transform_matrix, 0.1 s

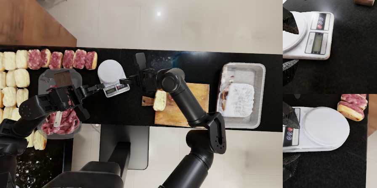R 462 -83 72, 17 54 -82, 35 -81 -46, 57. L 402 65 69, 29 -38 -88, -34 82 -46, 56. Camera 336 -182 803, 5 1 -100, 4 -100 0
right matrix: 0.922 0.347 0.170 0.462 0.206 -0.815 0.541 -0.083 0.326 -0.464 -0.823 0.072; gripper: 0.057
left matrix: -0.894 -0.340 0.290 0.402 -0.434 0.818 -0.377 0.065 -0.109 -0.463 -0.879 0.069; gripper: 0.056

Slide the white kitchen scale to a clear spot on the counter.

right matrix: 0.923 0.346 0.168 0.459 0.207 -0.815 0.542 -0.084 0.325 -0.465 -0.823 0.071; gripper: 0.056
left matrix: -0.894 -0.342 0.290 0.400 -0.435 0.817 -0.378 0.065 -0.108 -0.464 -0.879 0.068
